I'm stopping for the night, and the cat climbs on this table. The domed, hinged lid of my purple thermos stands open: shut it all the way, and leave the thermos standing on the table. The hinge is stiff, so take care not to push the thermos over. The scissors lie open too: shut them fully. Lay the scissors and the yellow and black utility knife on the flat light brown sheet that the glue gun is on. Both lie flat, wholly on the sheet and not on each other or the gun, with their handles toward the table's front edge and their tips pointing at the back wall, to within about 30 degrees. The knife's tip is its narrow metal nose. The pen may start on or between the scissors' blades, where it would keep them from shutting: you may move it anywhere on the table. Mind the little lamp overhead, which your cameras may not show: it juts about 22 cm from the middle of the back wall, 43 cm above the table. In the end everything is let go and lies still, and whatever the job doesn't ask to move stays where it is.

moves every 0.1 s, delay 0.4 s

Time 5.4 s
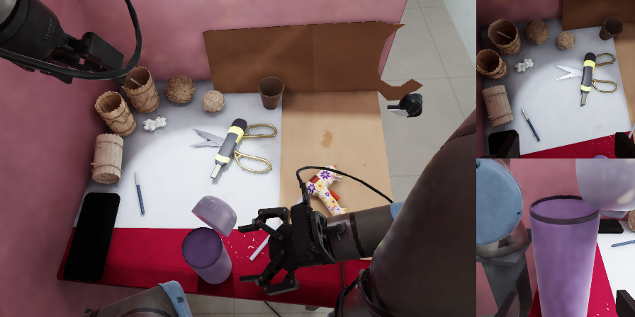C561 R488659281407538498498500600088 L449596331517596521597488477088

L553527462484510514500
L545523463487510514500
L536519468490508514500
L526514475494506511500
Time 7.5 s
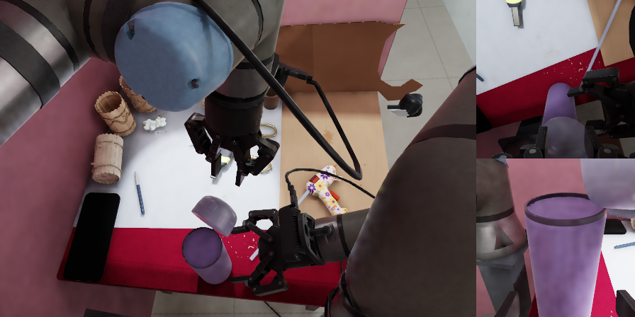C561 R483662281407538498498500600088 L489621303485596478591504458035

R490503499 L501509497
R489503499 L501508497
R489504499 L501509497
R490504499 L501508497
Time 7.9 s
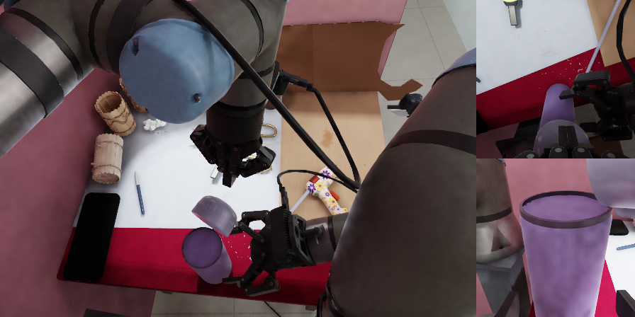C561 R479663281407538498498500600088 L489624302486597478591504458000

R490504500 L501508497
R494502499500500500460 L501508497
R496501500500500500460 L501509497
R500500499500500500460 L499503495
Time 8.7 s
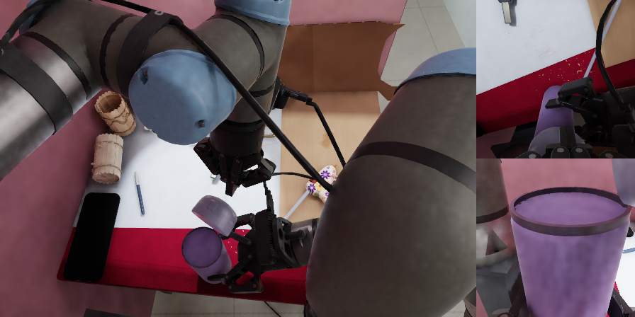C561 R474665281407538498498500600072 L489629301486596478591504458000

L495494492
L495495492
L494496492
L494496491
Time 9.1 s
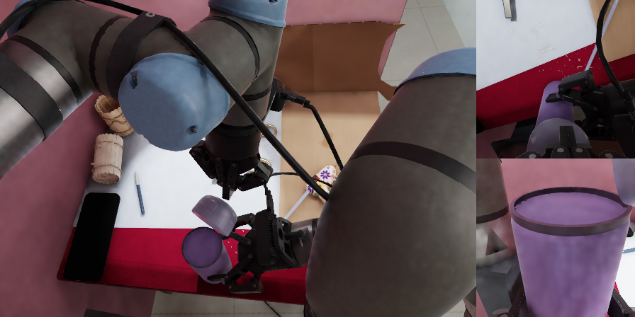C561 R474665281407538498498500600072 L488627298486596478591504458000

L494497491
L494497491
L494498491
L493499491
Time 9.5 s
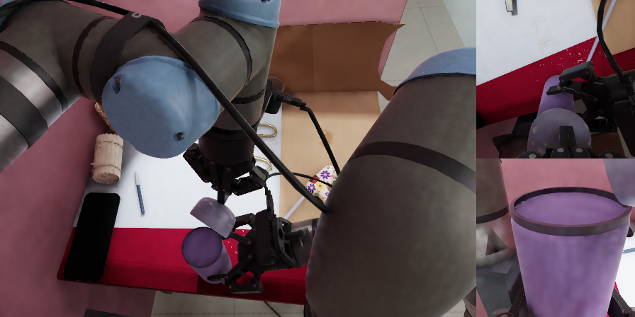C561 R474665281407538498498500600072 L486625296486597478591504458000

L493499490
L493500490
L494500490
L494502490
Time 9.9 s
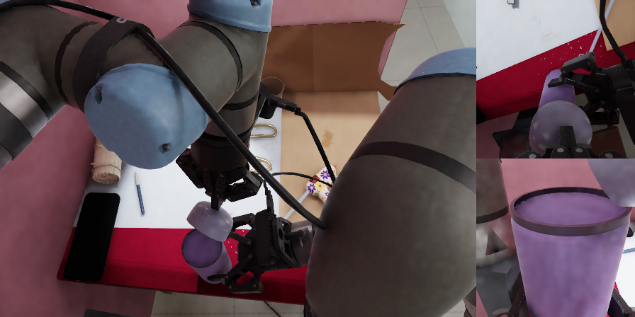C561 R474665281407538498498500600072 L484624292486597478591504458000

L494502491
L493503491
L494503491
L494503490
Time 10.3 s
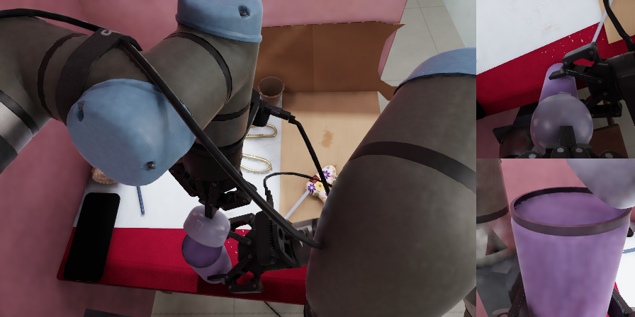C561 R474665281407538498498500600072 L482624289486597478591504458000

L494504491
L494505491
L494506492
L495506492
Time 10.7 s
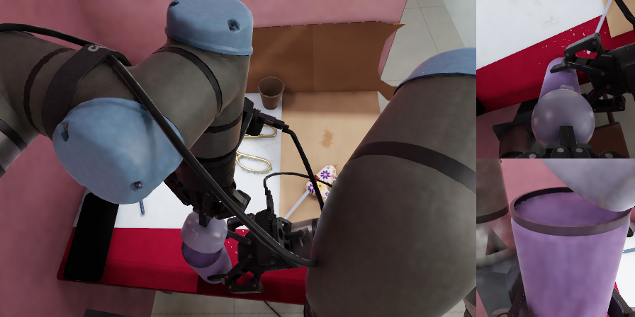C561 R474665281407538498498500600072 L480625286486597478591504458000

L494506492
L495507493
L495507493
L497505496
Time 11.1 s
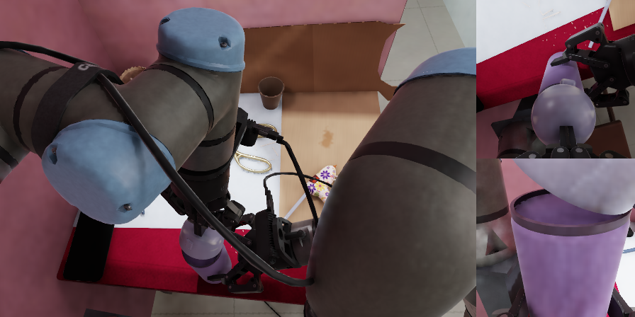C561 R474665281407538498498500600072 L478626283486597478591504458000

L497504496
L497505496
L498504496
L498504497
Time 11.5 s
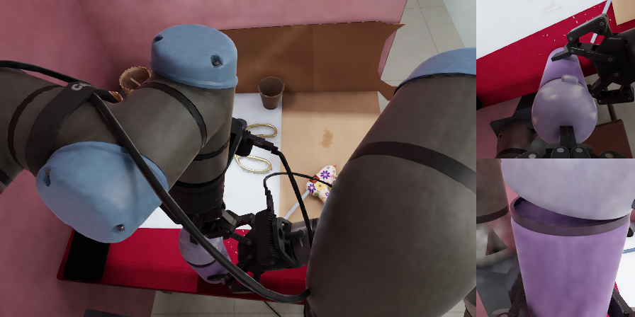C561 R474665281407538498498500600072 L476628281486597478591504458000

L498503498
L498504497
L498503497
L498503497
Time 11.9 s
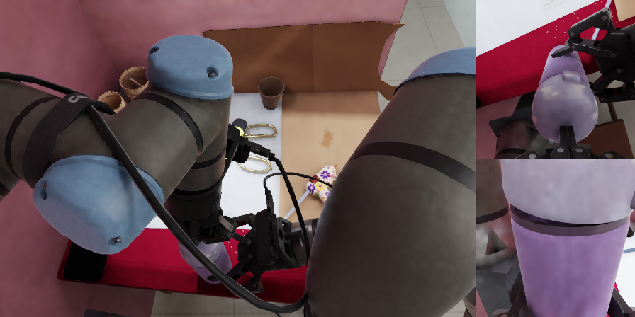C561 R474665281407538498498500600072 L475630280486597478591504458000

L498503498
L499503498
L499503498
L499503498
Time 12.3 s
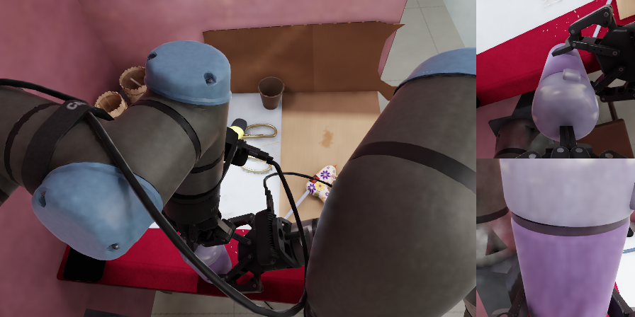C561 R474665281407538498498500600072 L475631278486597478591504458000

L498504497
L500500500
hold
L500499500
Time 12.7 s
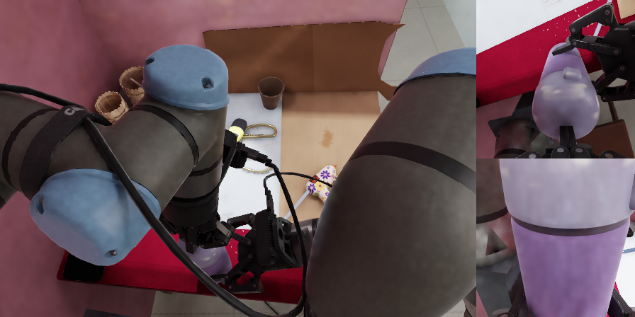C561 R474665281407538498498500600072 L474631278486597479591504458000

hold
hold
R500500500500500500516 L500496501
R500500500500500500516 L501493502
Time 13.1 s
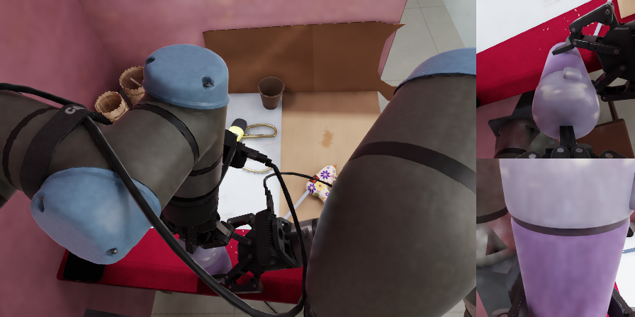C561 R474665281407538498498500600072 L474631278486597478591504458000

R514490500500500500516 L501485516506500497540
R528480501500500500512 L501480529511500494540
R542469502 L500473540517500491540
R545466502 L501470540518499490540
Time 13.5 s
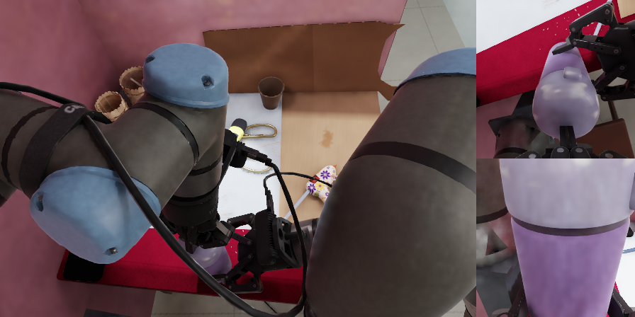C561 R474665281407538498498500600076 L474630278486597478591504458000

R548464502 L501468540520499489540
R548464502 L502468540520499489540
R531477501 L501480526512500493538
R513490500 L500492510505500497526
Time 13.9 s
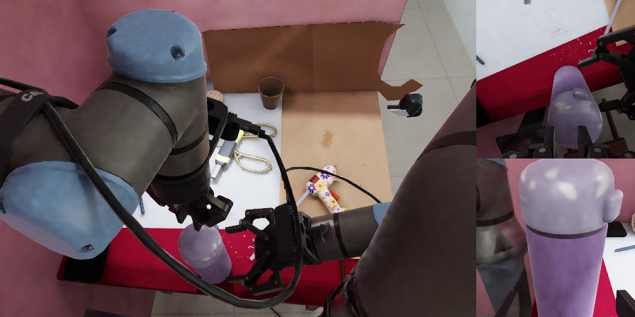C561 R486657281408538498498501600088 L475621290495600495591502459037

L500500500500500500514
hold
hold
hold
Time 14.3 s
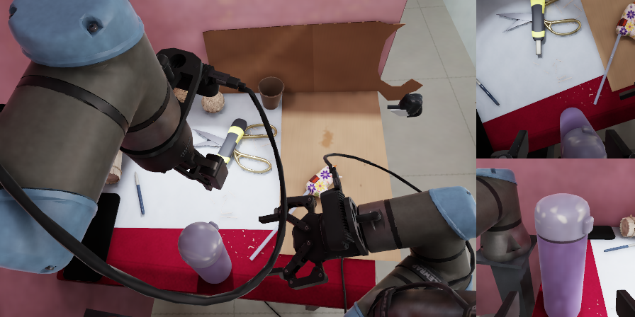C561 R499648282407538498498500600088 L475613301505599512592500460086

hold
L501503505
L504511518
L507522537
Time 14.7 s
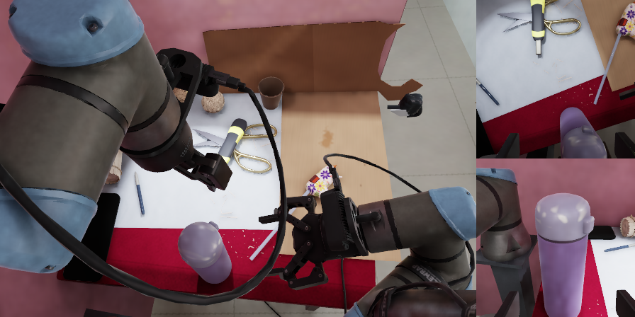C561 R498648282407538498498500600088 L475613301505599512592500460088

L510536555
L511548566
L511560571500500499500
L510569570
L507575565501500499500
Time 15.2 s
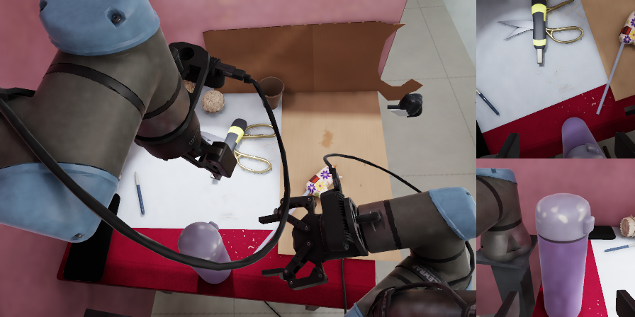C561 R498648282407538498498500600088 L478619312505599513592501460088

L505577556
L503574546
L502566535
L500552524
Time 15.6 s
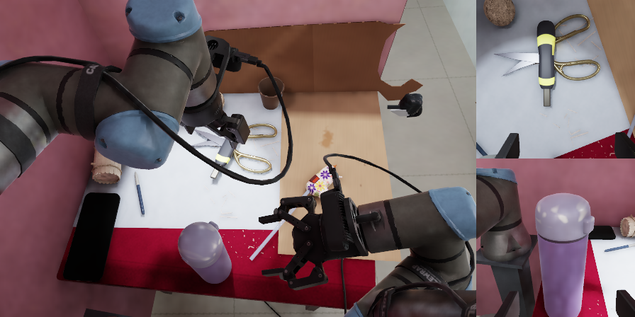C561 R498648282407538498498500600088 L482643338506599513592500460088

L499533513
L499515505
L500504500
hold
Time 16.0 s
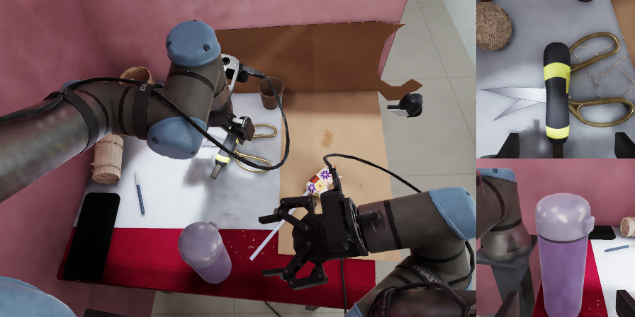C561 R498648282407538498498500600088 L483667352506599514592500460088

hold
hold
L501505502498500501491
L501509504495500502491
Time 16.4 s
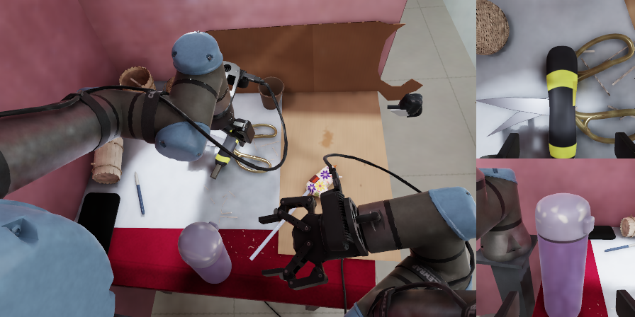C561 R498648282407538498498500600088 L482671353506599514592500460088

L501512506494500503482
L501512506493500503491
L501512506494500502483
L501512506494500502491
L501512504496500502489
L501513504496500502500
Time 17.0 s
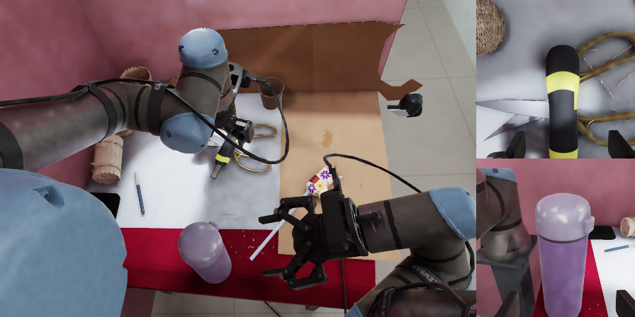C561 R498648282407538498498500600088 L483675355503600507592500460070

L500513502
L500513502
L500511501
L500510500
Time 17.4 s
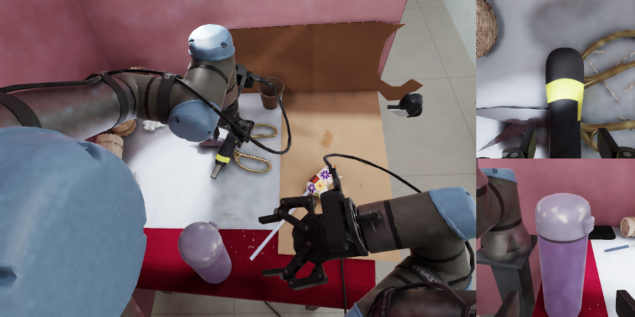C561 R498648282407538498498500600088 L483679357501600501592500460059

L499505500500500500460
L499502500500500500460
L500501500500500500460
L500501499500500500460
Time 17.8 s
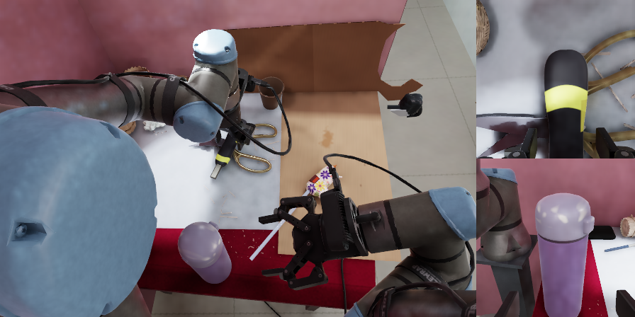C561 R498648282407538498498500600088 L483683357500600500592500460058

L500501500500500500463
L500500499500500501463
L500500499499500501463
hold
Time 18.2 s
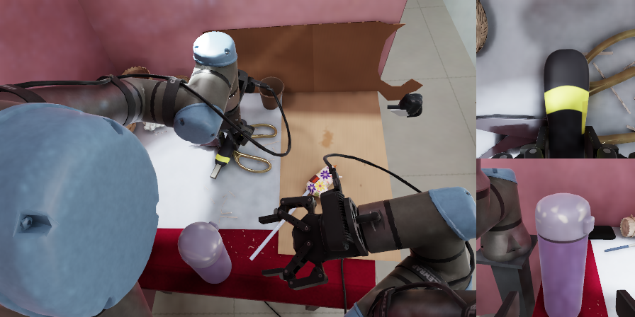C561 R498648282407538498498500600088 L483683357500600500592500460037

hold
hold
hold
L500493500
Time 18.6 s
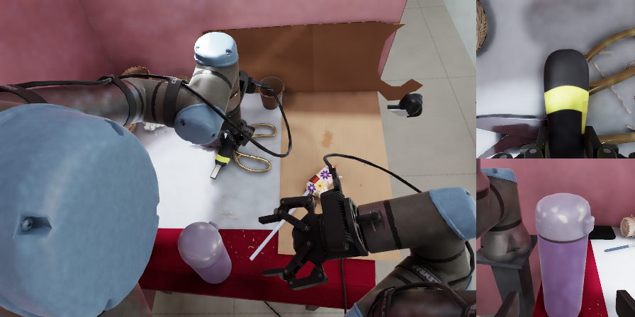C561 R498648282407538498498500600088 L483683357500600500592500460037

L500486500
L511479500500508499490
L523477499501515499490
L532477498501521500490
L531476497501520500490
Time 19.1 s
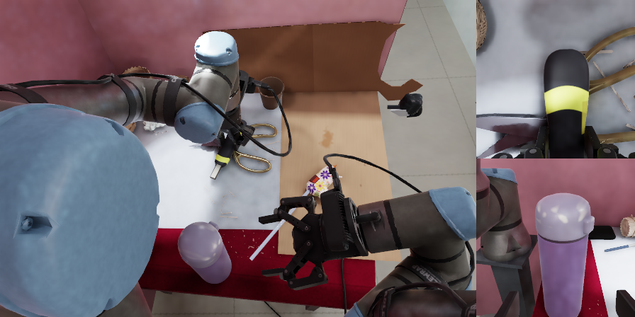C561 R498648282407538498498500600088 L483682357499600499592500460037

L519484499500513500490
L508492500500505500490
hold
hold
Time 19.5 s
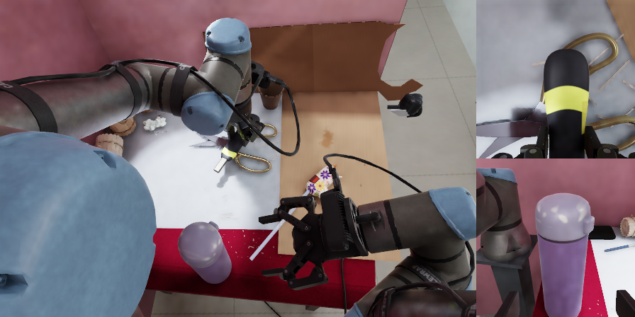C561 R498648282407538498498500600088 L492674356500600500581500441037

hold
hold
L504500499500508500490
L509500498500516500490
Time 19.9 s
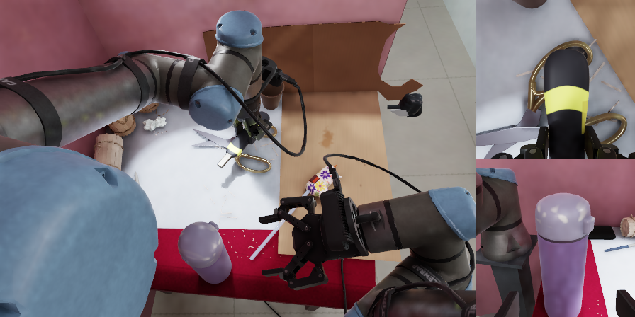C561 R498648282407538498498500600088 L494672356500600500578500438037

L512500498500523500490
L513499499500523500490
L512500499500522500490
L512500499500522500490
L511500498500522500490
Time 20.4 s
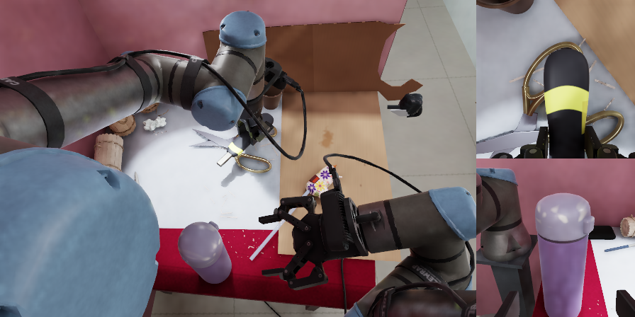C561 R498648282407538498498500600088 L497672355500600500567500426037

L512500499500522500490
L512500499500522500490
L512500499500522500490
L512500499501522500490
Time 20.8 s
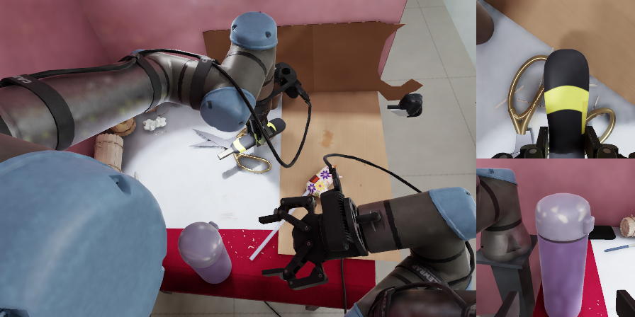C561 R498648282407538498498500600088 L501672354500600499544500410037

L512501499501522500490
L512501500500522500490
L511501500500522500490
L511501499500522500490
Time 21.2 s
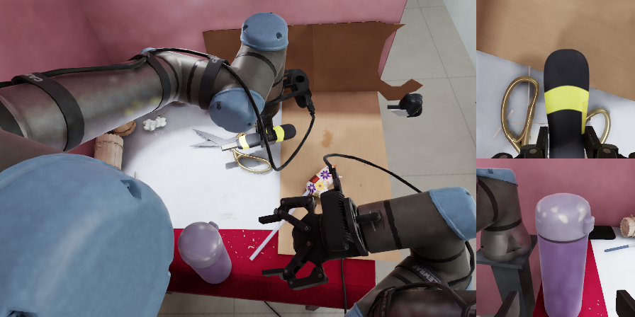C561 R498648282407538498498500600088 L505672354500600499518499402037

L511501499500522500490
L511501499500522500490
L511501500500522500490
L511502499500522499490
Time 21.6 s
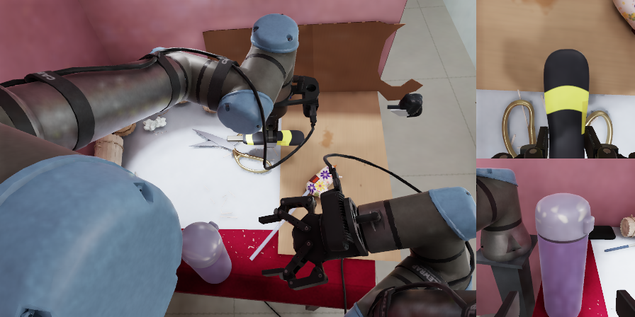C561 R498648282407538498498500600088 L510673353500600500490500401037

L511502500500522499490
L511503500500522500490
L511503500500522500490
L511503500500522500490
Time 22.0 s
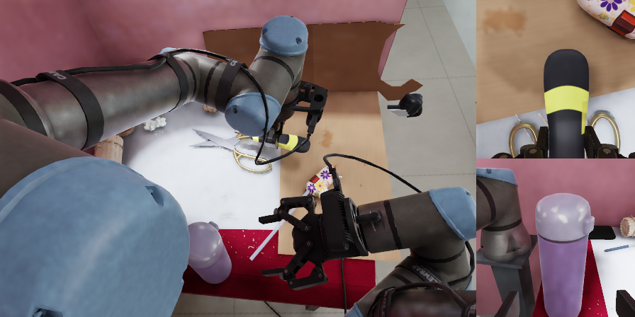C561 R498648282407538498498500600088 L513673353500600500463500407037

L510503500500522500490
L511503501500522500490
L510504501500522500490
L510504501500522500490
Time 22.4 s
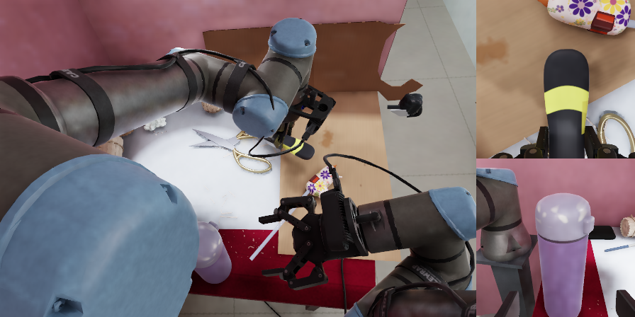C561 R498648282407538498498500600088 L517674353500600500439500421037

L510505501500523500490
L510505502500522499490
L509506502500522499490
L509506502500522499490
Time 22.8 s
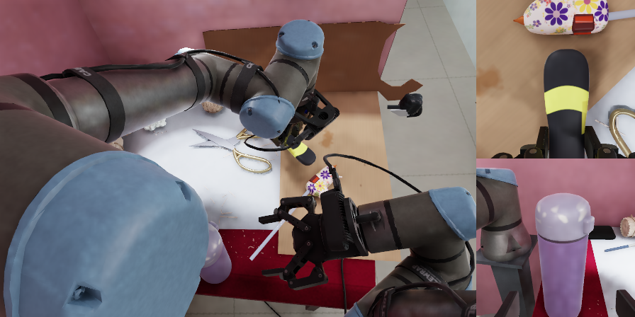C561 R498648282407538498498500600088 L521676353499600500419499441037

L509506502500522500490
L506504501500514500490
L505504501500512500490
L504504501500513500490
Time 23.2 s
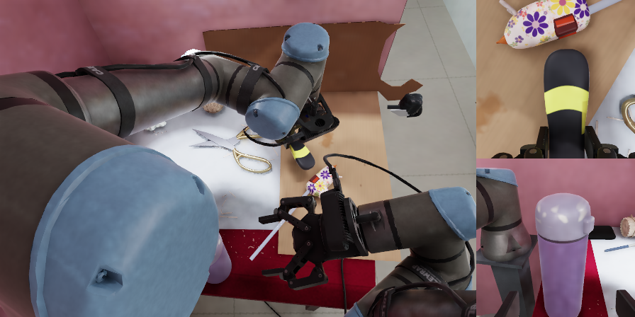C561 R498648282407538498498500600088 L524678353500600500406500466037

L505505502500515500490
L505504502501513500490
L504505502500512500490
L504505502500512500490
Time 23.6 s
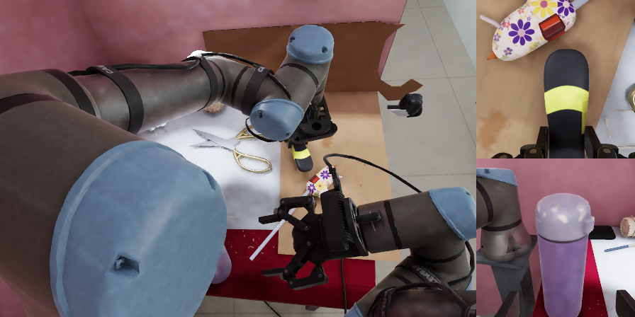C561 R498648282407538498498500600088 L526680354500600499401500485037

L502504502500510500490
L502504501500506499490
L501504500
L500505499
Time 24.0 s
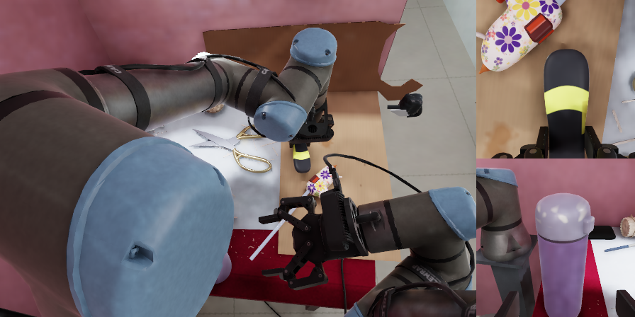C561 R498648282407538498498500600088 L527681354499600500400499501037

L499504499
L499504500
L499504500
L500504500
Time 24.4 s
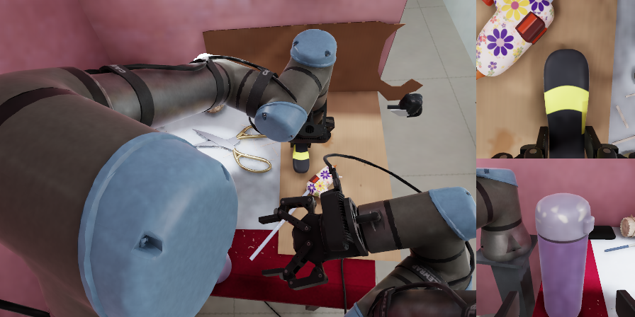C561 R498648282407538498498500600088 L528682355500600500400500506037

L500504499
L500504499
L500503499
L500503500
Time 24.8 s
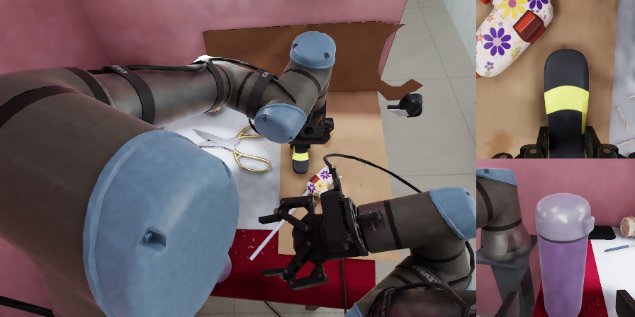C561 R498648282407538498498500600088 L528683355500600500400500506037

L500503499
L500503499
L500503499
L500504499
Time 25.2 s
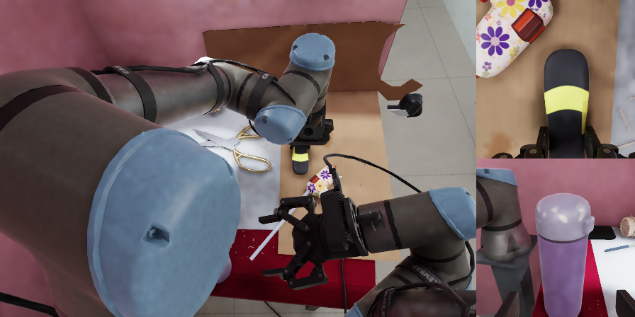C561 R498648282407538498498500600088 L528684355500600500400500506037

L500503499500500500519
L500502499500500500519
L500501500500500500519
L500501500500500500514
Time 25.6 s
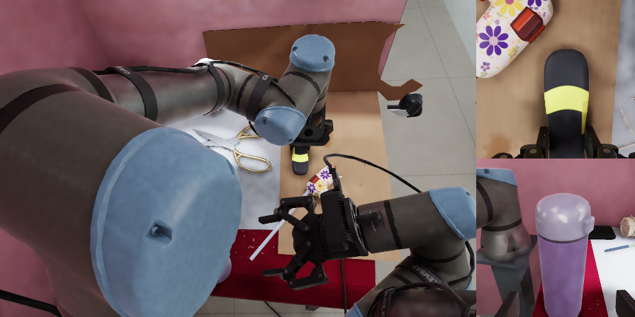C561 R498648282407538498498500600088 L528685355500600500400500506037

L499500500
L500500500
hold
hold
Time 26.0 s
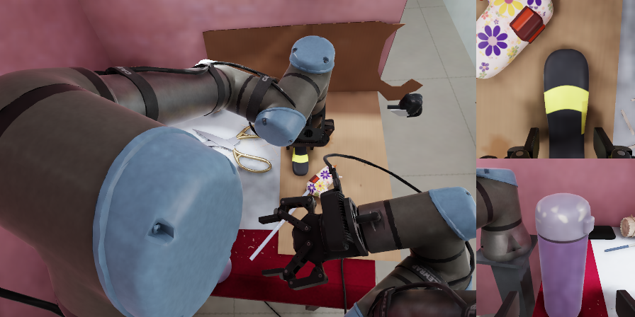C561 R498648282407538498498500600088 L528686355500600500400500506056

hold
L500487500
L500474500
L494475500500491500511
L489486501500483500511
L485495501500477500522
L485495501500478500512
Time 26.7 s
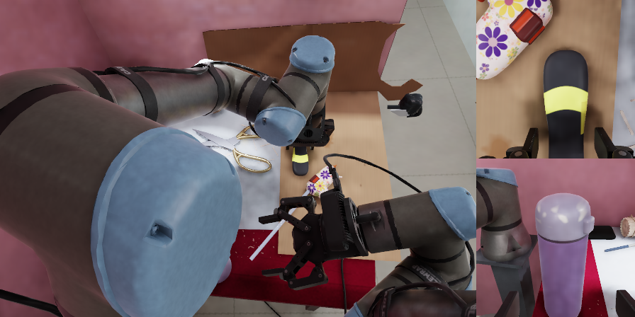C561 R498648282407538498498500600088 L528682355500600500400500506056

L485495500500477500520
L484496500500477500510
L484496500500477501509
L484496501500477501500
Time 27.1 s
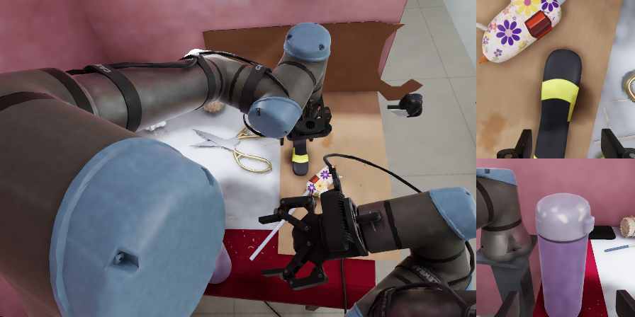C561 R498648282407538498498500600088 L523678355500600500402500483077

L485497501500477500500
L485499500500477500500
L485499500500477500500
L486499500500478500500
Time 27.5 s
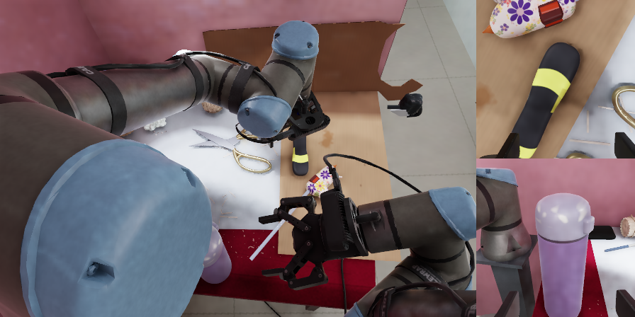C561 R498648282407538498498500600088 L518677355500600500411500455087

L490499500500486500500
L491500500500487500500
L491500501500487500500
L489500501500485500500
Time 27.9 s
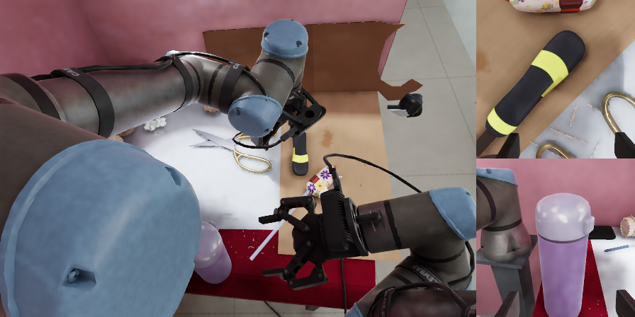C561 R498648282407538498498500600088 L513676355500600500427500431087

L491499501500487500500
L491499500500487500500
L492500500500488500500
L492500500500489500500
